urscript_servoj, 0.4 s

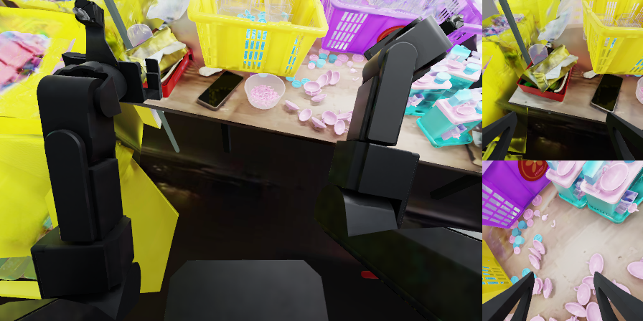R joints -35 -5 -11 -91 13 -45 80, 653 -315 154, 61 -29 -74, -74 -55 -39, 64. L joints 14 -8 2 120 6 -1 -68, 581 239 210, 91 1 -40, -2 -100 -7, 99. Torso joints 100. Base. Camera 216 27 483, 50 -1 -87, 0 -100 1
servoj([-0.6060, -0.0841, -0.1888, -1.5957, 0.2318, -0.7845, 1.3885]) # right
rq_move(92) # right
servoj([0.2430, -0.1439, 0.0338, 2.1019, 0.1011, -0.0207, -1.1903]) # left
rq_move(3) # left
set_torso([0.100])
set_base([0.000, 0.000, 0.0000])

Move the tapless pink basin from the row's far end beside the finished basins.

set_base([0.019, 0.006, 0.0084])
